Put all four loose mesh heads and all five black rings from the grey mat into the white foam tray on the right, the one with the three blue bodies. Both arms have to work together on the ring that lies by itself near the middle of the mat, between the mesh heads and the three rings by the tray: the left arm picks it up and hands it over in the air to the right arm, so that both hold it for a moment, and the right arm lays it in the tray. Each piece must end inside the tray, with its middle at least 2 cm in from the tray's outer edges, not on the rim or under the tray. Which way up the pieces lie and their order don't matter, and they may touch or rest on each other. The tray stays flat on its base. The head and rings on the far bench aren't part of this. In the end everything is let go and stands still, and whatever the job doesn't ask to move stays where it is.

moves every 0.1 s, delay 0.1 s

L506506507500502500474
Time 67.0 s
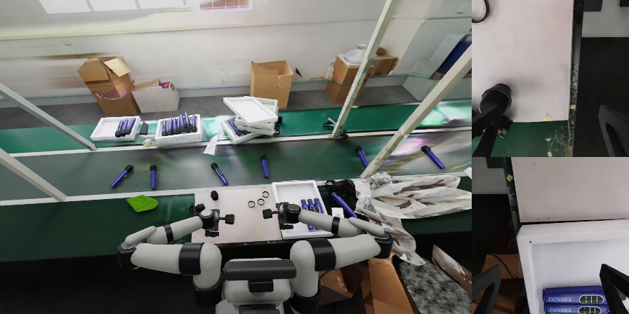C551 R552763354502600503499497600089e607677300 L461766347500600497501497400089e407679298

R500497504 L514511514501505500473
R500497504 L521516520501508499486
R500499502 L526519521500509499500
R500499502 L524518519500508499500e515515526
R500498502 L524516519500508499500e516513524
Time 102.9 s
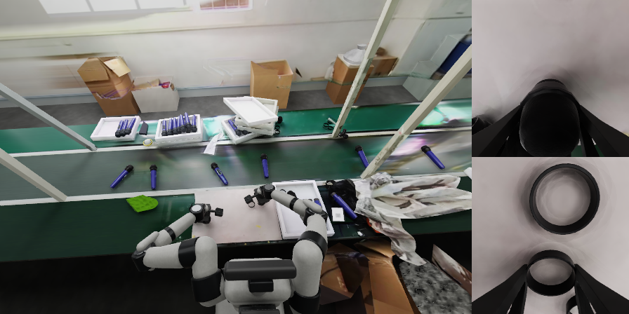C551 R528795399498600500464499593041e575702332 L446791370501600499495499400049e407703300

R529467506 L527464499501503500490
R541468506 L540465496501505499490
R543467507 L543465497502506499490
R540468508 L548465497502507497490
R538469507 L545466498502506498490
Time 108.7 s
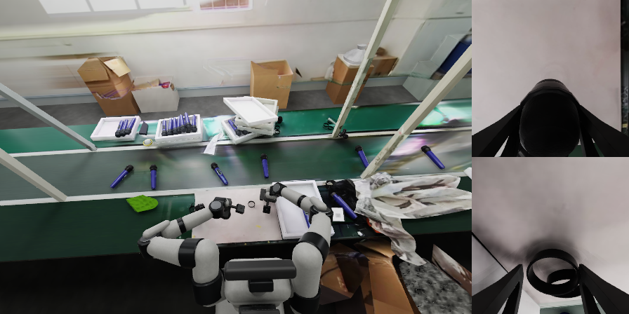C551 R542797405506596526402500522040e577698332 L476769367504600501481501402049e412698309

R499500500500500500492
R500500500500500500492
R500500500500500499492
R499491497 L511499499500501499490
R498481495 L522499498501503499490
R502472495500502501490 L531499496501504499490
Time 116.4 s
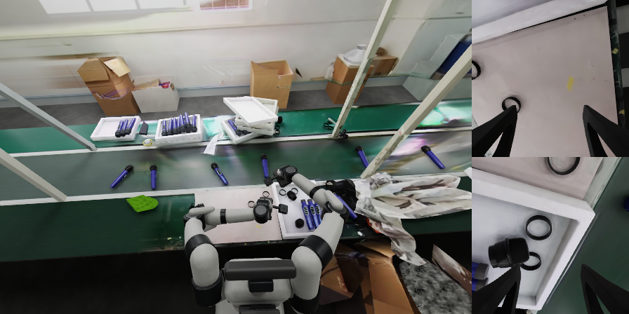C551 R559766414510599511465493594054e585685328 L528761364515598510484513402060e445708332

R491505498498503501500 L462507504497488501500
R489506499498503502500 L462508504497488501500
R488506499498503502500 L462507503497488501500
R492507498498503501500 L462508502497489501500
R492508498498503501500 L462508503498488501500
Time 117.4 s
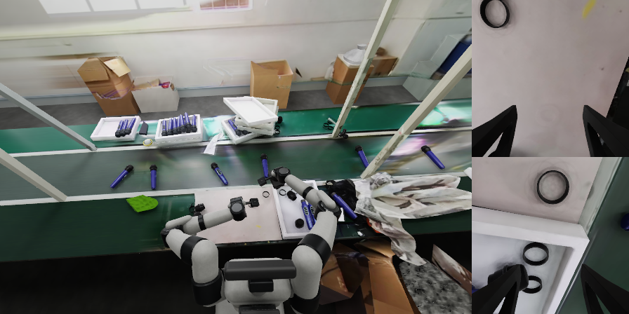C551 R551772414506600507474495597054e580690331 L490768369509599508524506403060e424710319

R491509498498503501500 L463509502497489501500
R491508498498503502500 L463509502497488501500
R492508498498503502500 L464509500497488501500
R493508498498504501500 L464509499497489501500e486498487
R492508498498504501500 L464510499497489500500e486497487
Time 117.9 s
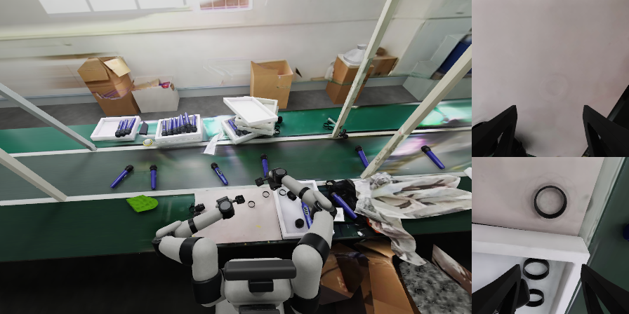C551 R547775414505600505480496598054e577692333 L473772370506600506542503410060e418711312

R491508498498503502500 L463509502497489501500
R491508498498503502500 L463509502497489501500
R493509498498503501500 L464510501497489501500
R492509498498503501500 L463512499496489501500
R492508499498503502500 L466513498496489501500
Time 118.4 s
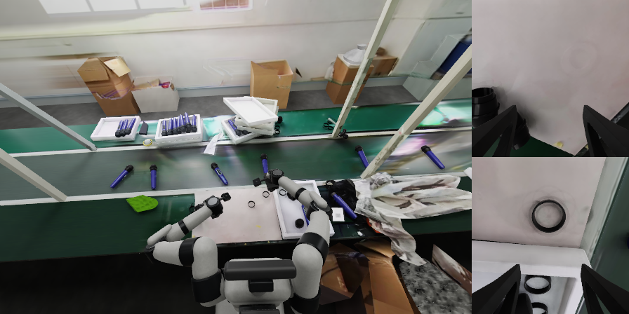C551 R544779414503600503483498599054e575695334 L457775373503600506557503418060e413712307

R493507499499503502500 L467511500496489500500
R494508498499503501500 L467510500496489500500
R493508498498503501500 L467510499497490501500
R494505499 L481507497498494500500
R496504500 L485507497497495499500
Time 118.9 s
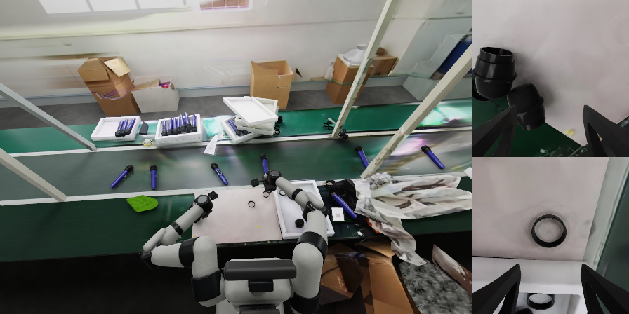C551 R541782413501600501487499599054e572697335 L442778374501600503570502428060e411713303

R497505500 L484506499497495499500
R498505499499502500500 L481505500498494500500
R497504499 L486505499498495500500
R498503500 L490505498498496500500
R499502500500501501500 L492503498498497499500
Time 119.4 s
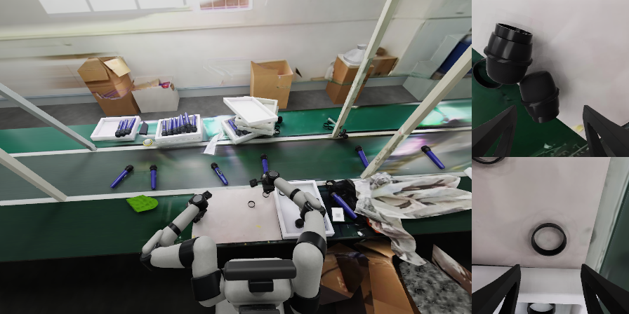C551 R539783413501600500489500599054e570698336 L434781375500600501575501434060e410714302

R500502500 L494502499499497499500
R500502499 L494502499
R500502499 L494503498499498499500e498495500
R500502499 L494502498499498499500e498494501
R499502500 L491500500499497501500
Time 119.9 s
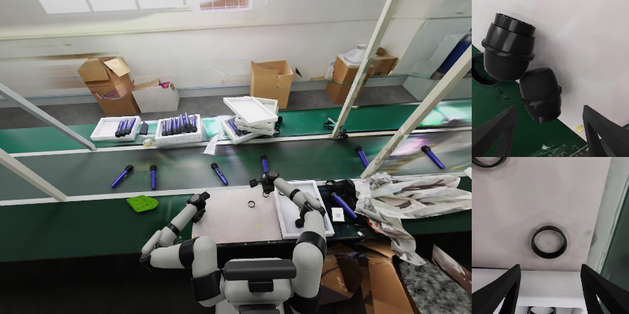C551 R539784413500600500489500599054e570699336 L433783373502600499577498436060e410714302

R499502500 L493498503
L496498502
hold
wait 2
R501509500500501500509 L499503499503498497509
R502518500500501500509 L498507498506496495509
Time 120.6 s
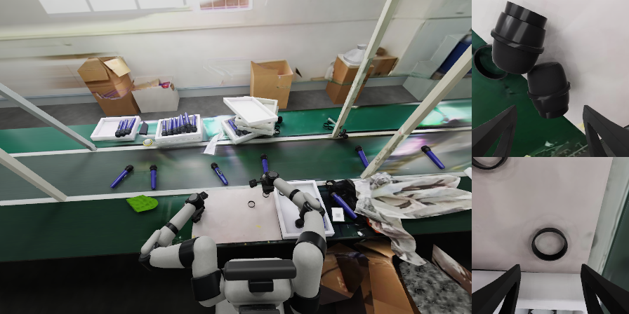C551 R539785413500600500491500600058e569700336 L430781376502600502579500439064e410715300

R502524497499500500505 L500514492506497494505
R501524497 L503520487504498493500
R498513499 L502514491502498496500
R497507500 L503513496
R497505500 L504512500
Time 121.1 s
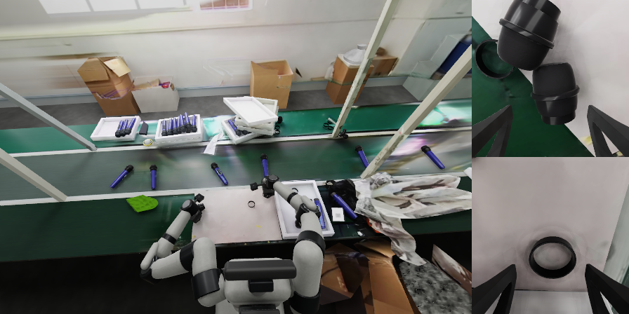C551 R540794412500600499492501600062e567704336 L429786373508599511582499443068e410724292

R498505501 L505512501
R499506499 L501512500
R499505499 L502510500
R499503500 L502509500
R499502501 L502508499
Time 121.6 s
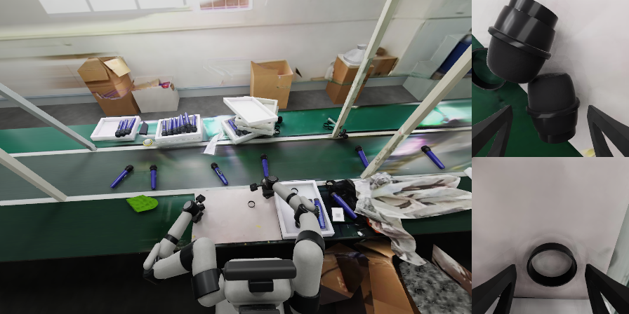C551 R540796413500600499492501600062e566705336 L430791374509599511582499442068e411726292

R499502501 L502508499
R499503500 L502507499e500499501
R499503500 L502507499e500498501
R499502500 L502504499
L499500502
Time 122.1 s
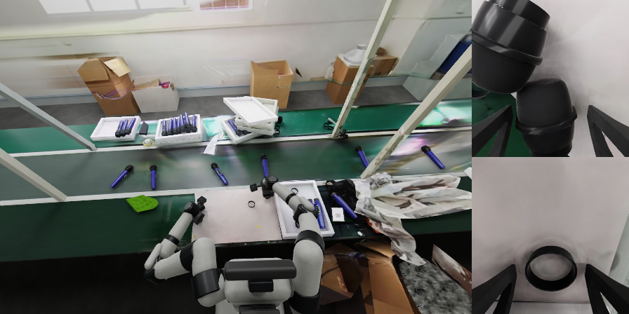C551 R540797413500600499492501600062e565706336 L431794374509599510582498442068e412727292

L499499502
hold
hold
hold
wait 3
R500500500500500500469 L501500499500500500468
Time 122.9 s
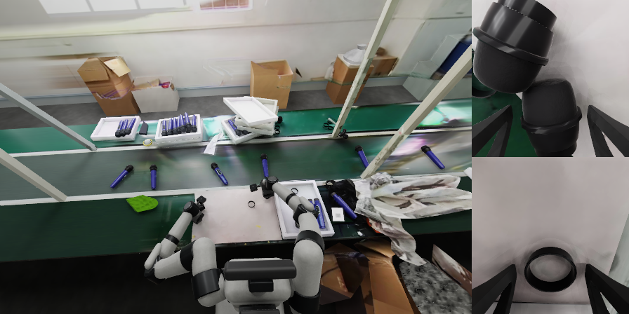C551 R540797413500600499491501600062e565706336 L430794374509599511582499442068e412727293

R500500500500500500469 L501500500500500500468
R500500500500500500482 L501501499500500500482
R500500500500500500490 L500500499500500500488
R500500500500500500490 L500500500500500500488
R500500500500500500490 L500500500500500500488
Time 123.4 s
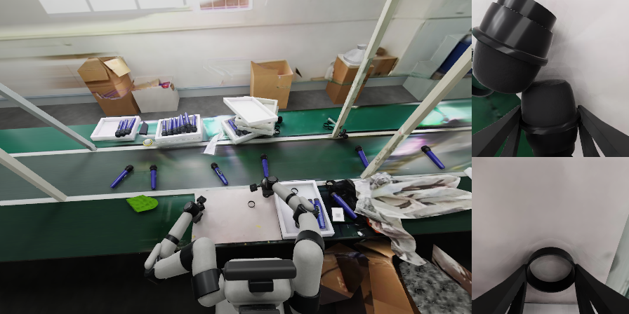C551 R539797413500600499491501600042e566705336 L430794374509599511582499442049e411726293

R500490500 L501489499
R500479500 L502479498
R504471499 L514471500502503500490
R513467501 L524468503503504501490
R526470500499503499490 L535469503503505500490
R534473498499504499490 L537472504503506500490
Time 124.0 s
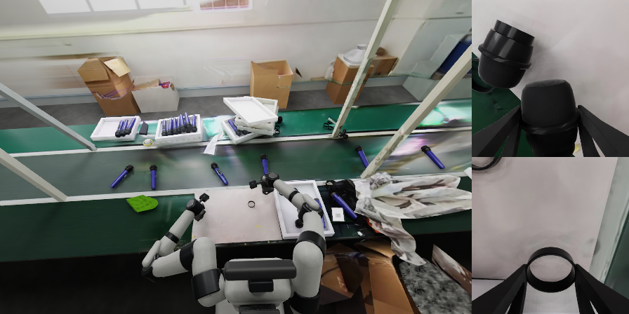C551 R540785413499600500490500599042e571700335 L439782373509599512579501439049e411722295

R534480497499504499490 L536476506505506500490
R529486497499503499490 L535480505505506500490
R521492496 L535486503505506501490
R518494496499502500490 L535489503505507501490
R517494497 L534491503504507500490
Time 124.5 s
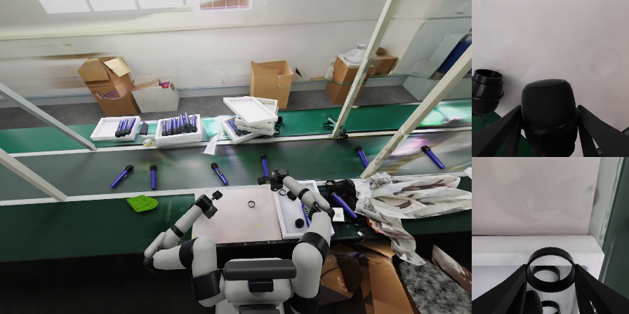C551 R552779413500600501494499600042e578695333 L457775375509598518571506430049e413719302

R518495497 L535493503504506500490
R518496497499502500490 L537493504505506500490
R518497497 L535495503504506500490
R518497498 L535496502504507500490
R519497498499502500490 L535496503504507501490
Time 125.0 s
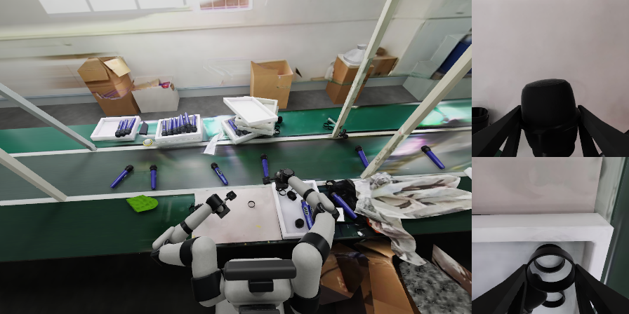C551 R560778413500600501495499600042e581694331 L475773375512597523562511423049e419720309

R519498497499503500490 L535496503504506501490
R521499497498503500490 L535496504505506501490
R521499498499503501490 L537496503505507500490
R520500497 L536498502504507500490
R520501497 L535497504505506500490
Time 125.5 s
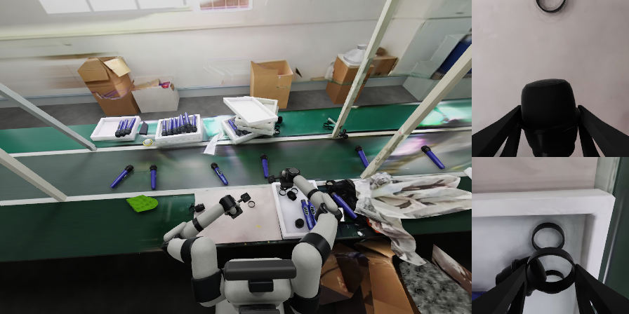C551 R567777413500600501497499600042e583693330 L493772375514595528552517417049e427722316

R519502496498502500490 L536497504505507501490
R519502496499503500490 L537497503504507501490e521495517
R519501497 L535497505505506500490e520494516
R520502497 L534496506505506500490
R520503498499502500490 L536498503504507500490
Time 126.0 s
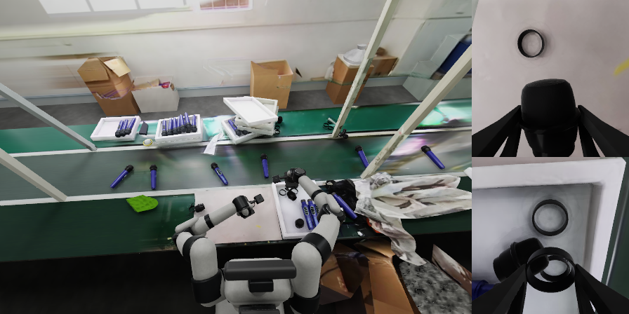C551 R574778413499600500499500600042e585693329 L509773376515593532542523413049e437722323

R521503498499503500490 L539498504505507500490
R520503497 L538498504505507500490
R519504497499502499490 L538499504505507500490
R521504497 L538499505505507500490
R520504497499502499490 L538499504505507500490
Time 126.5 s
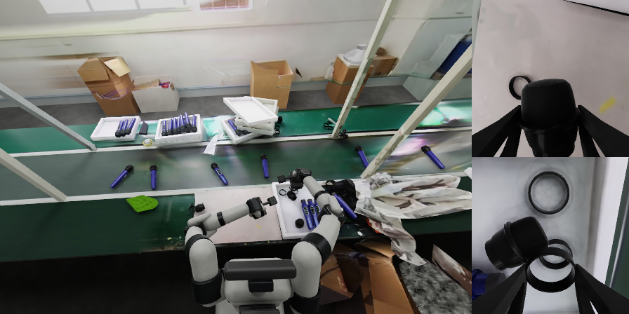C551 R583779413500600500502500600042e586694329 L527774378518591538532531410049e449721328

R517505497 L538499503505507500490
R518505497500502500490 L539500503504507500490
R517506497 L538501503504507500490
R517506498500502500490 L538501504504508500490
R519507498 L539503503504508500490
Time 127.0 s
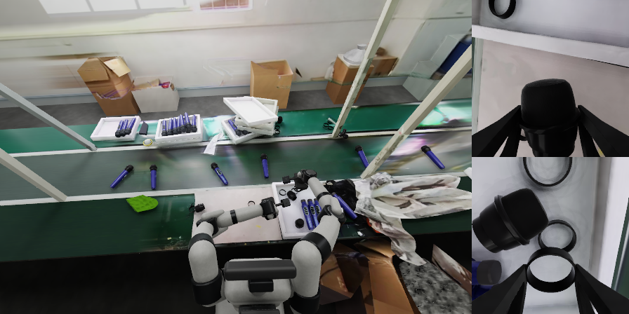C551 R592782412500600500505500600042e585696329 L546776380522588542520538410049e464718333

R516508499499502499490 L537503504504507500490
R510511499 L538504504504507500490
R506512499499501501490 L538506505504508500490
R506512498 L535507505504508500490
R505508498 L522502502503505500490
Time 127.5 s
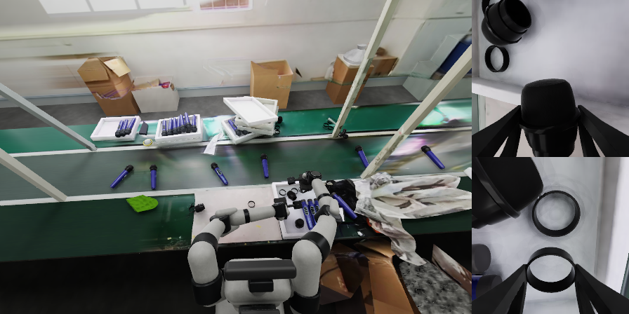C551 R597786412500600499507501600042e584698330 L561780383527586544510544410049e476715334

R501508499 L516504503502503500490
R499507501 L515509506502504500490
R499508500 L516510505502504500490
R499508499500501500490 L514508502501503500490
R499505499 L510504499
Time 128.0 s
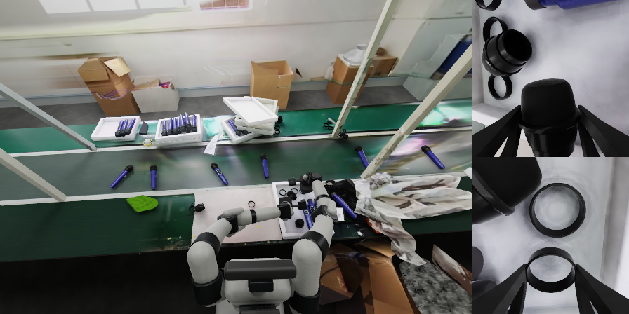C551 R598790412500600499507501600042e582701331 L568783386528584547505547412049e483714333

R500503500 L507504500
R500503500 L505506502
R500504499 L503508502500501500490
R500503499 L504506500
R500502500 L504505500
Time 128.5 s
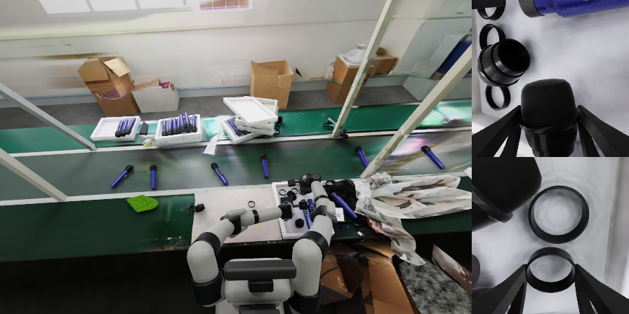C551 R598791412500600499508501600042e581702332 L569786387529583547505548412049e486714332

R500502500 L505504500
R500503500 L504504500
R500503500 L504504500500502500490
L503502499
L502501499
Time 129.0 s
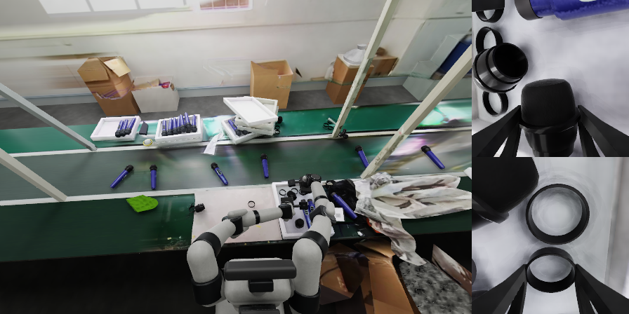C551 R598792412500600500508500600042e580703332 L570788388529583547503548412049e488714332

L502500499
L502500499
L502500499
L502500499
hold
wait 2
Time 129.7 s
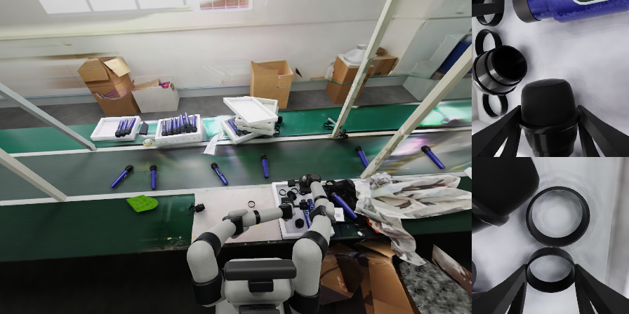C551 R598792412500600500508500600042e580703332 L571787388530583547503548412049e488714332

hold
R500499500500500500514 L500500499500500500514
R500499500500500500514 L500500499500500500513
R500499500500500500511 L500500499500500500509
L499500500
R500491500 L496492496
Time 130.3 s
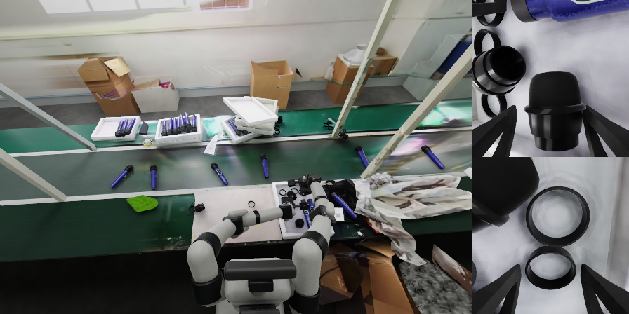C551 R598792412500600500508500600054e581701331 L571788388530583546503548412060e487714332

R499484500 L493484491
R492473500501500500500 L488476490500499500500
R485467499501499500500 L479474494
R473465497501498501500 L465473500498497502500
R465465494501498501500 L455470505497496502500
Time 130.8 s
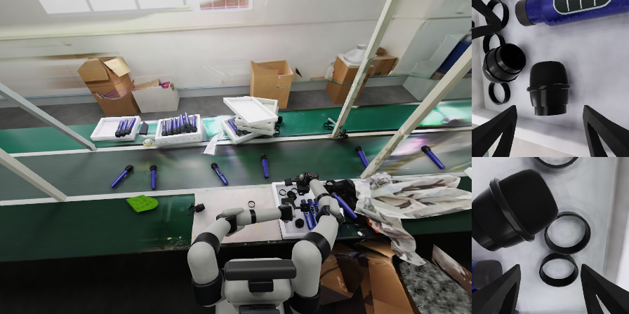C551 R586781410498600498504502600054e586694328 L564774381530585544503545411060e476712334

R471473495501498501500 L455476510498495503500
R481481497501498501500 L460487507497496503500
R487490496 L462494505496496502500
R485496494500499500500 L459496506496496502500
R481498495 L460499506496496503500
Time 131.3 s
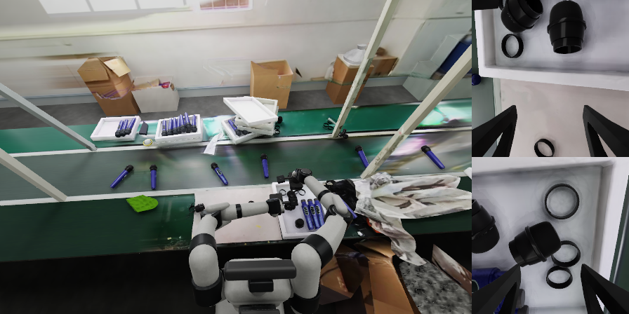C551 R575774408497600499501501600054e589688326 L547769382526588541507540409060e463707336

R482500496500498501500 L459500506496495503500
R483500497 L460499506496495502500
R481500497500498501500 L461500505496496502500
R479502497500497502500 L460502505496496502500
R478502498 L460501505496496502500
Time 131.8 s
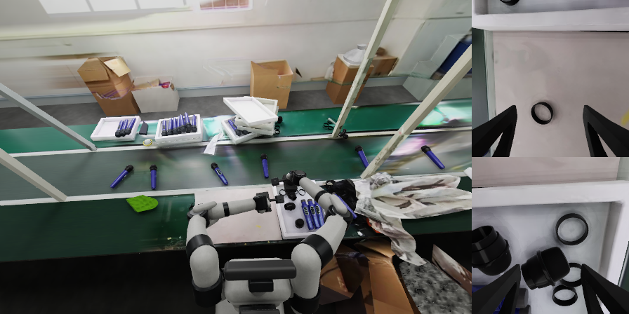C551 R567775406495600498498501600054e589688326 L527771384519592535512533406060e449703334

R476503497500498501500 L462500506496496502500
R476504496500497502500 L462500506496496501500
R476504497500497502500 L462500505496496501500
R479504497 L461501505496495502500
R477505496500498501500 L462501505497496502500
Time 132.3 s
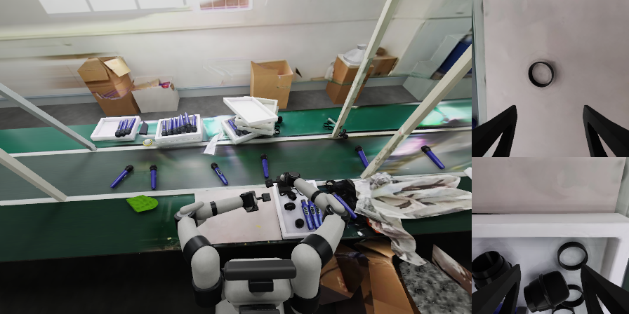C551 R558776404494600498494502600054e587689327 L510773385514595529517526405060e439699331

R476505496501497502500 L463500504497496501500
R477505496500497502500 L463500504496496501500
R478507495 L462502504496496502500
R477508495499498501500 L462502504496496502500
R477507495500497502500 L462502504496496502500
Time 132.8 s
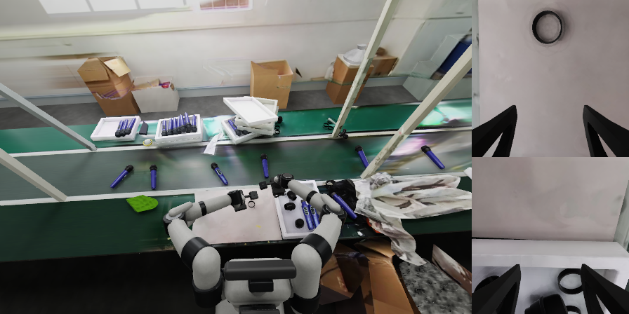C551 R548778403492600498491501600054e585691328 L494774386512597523522520405060e431693327

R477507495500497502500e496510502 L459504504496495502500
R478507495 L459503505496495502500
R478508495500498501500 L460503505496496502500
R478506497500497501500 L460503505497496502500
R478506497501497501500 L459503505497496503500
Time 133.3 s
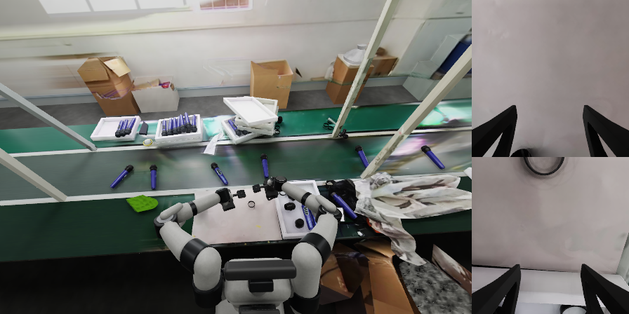C551 R538781401490599497487501599054e582695330 L476776387509598516528513405060e425689323

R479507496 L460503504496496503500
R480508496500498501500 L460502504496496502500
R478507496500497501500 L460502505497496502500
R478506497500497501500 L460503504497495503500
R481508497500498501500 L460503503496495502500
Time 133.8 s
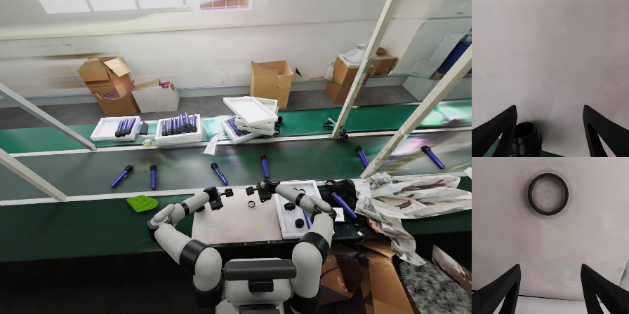C551 R528784399488599497483501598054e579697331 L458779388504599509534507406060e421686319

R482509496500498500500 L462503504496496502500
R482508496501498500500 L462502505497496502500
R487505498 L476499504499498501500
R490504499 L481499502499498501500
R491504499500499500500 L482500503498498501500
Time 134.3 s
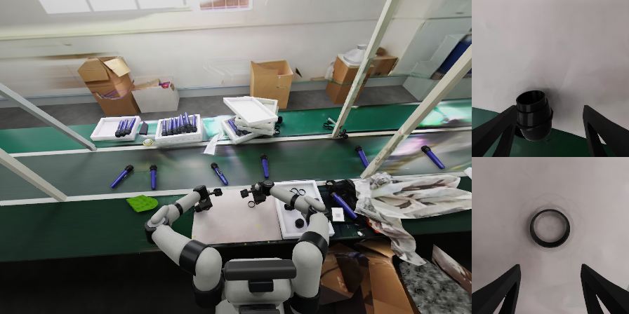C551 R521787397487599497481501598054e575700333 L445781388503600503537502407060e420685318

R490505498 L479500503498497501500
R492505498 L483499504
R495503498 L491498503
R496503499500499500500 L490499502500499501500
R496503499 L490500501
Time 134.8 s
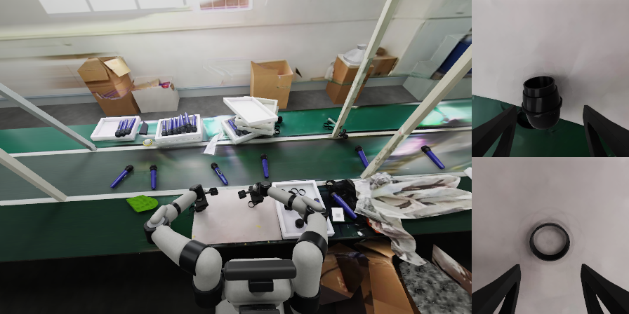C551 R518788397487599496479501598054e573701333 L438782389501600501539501408060e420685317

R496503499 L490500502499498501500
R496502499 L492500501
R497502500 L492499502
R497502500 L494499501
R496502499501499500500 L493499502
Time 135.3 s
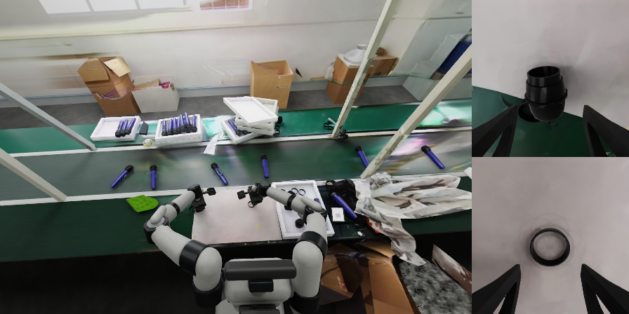C551 R516789396486599496479501598054e573702334 L435782389500600500540500408060e420685317

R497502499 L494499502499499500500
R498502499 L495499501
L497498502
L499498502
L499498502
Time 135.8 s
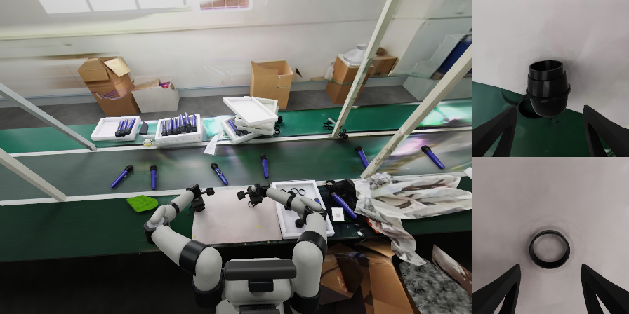C551 R516789396486599496478501598054e572702334 L433782389500600499541499409060e420685318

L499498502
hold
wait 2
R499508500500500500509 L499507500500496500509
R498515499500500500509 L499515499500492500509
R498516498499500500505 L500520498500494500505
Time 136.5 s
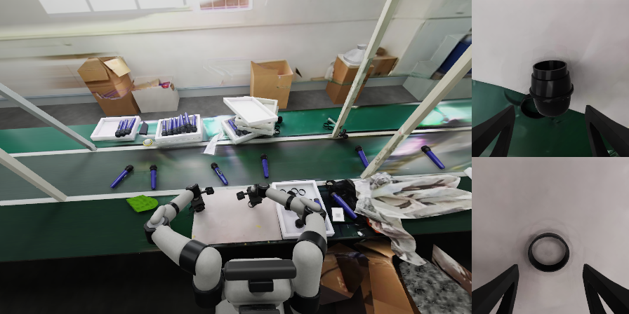C551 R515792396487599497479500598062e572703334 L432784390500600500546500411068e420687318

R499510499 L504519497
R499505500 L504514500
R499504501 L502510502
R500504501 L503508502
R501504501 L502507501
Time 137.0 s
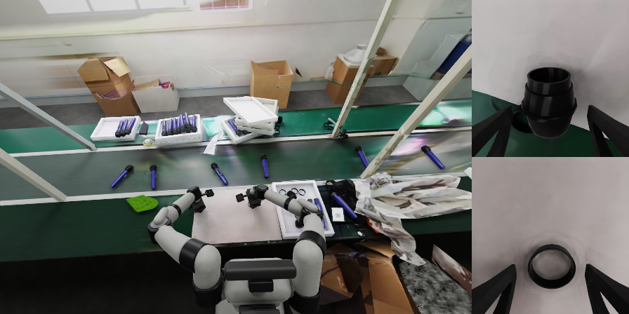C551 R515796395487599496478501598062e570706334 L433791389501600499548498412068e421691319

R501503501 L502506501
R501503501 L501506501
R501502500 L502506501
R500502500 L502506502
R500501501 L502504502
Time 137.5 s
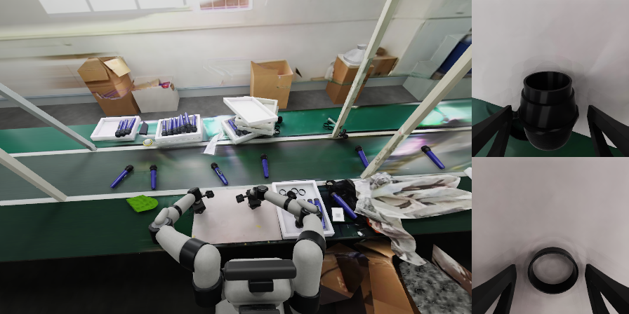C551 R515797395487599496478501598062e570706334 L433793389500600498548498412068e421693319

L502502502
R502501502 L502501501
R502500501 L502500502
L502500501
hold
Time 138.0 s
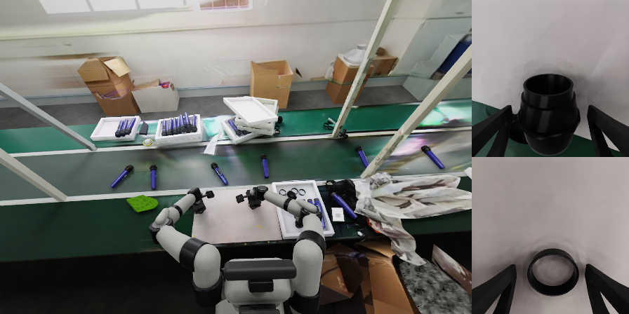C551 R515797395487599496478501598062e569707334 L433794389500600499548499412068e421693320

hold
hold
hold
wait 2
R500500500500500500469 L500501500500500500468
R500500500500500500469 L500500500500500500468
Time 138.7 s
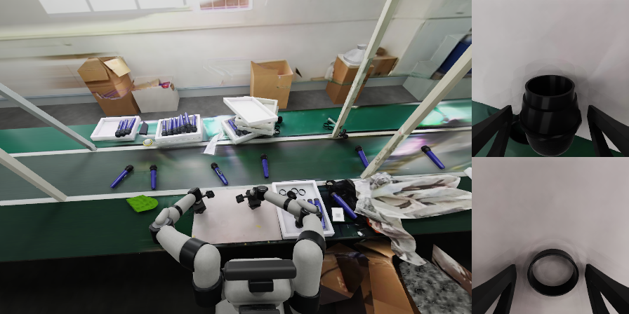C551 R514797395487599496478501598050e570707334 L433794389500600499548499412055e421693320

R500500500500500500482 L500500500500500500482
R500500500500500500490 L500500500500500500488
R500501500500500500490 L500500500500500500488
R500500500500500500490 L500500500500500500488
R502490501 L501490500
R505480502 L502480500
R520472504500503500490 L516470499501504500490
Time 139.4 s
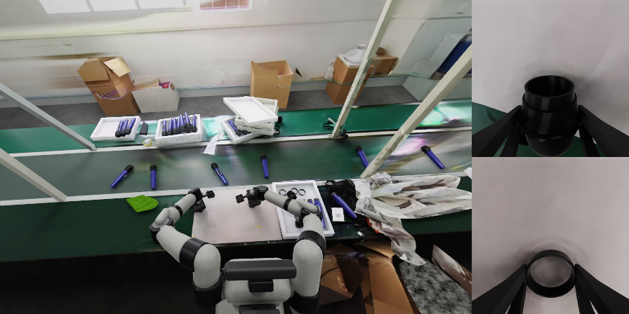C551 R514794395486599497477500597042e572704333 L435792389501600500547499411050e421691320

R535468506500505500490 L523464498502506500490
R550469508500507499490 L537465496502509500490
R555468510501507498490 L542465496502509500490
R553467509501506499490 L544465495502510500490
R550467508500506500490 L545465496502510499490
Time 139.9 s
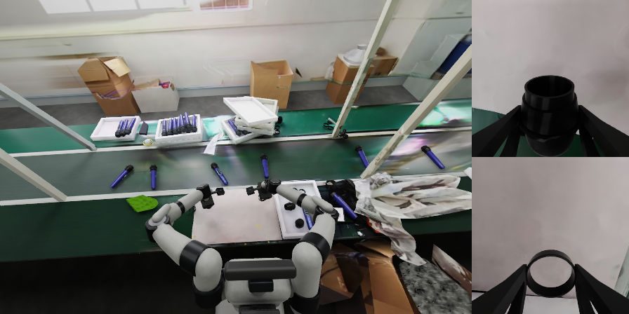C551 R534779399486599500486498599042e583694329 L452775387501600503534503406050e422683319

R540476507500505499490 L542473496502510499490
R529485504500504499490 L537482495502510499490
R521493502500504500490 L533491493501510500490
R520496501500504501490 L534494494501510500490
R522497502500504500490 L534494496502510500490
